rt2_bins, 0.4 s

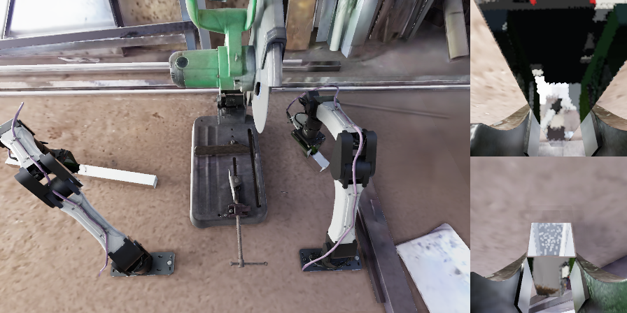R 400 -302 41, 0 0 -100, 53 -85 0, 39. L 331 614 47, 1 -8 -100, 99 -15 2, 39. Camera -121 23 910, 50 -2 -86, -3 -100 1

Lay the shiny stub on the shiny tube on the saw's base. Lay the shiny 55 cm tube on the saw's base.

0 128 128 135 129 128 99 255 127 126 139 131 125 141 255
